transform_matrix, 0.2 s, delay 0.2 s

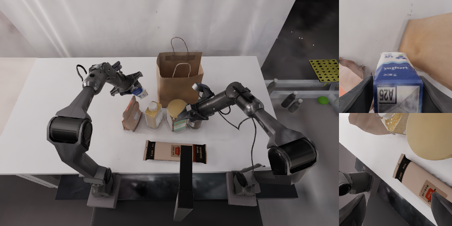R 204 -51 211, -5 73 -69, 29 -65 -71, 72. L 371 174 187, 35 -36 -87, 31 -83 47, 46. Camera -183 14 900, 51 0 -86, 0 -100 0
right matrix: 0.956 0.290 -0.052 0.204 0.236 -0.646 0.726 -0.051 0.177 -0.706 -0.685 0.211; gripper: 0.072
left matrix: 0.886 0.308 0.347 0.371 0.428 -0.830 -0.358 0.174 0.178 0.466 -0.867 0.187; gripper: 0.046

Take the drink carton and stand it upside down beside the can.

right matrix: 0.997 0.039 0.067 0.233 -0.038 -0.502 0.864 -0.060 0.067 -0.864 -0.499 0.263
left matrix: 0.852 0.273 0.446 0.315 0.512 -0.612 -0.603 0.136 0.108 0.742 -0.661 0.251; gripper: 0.042
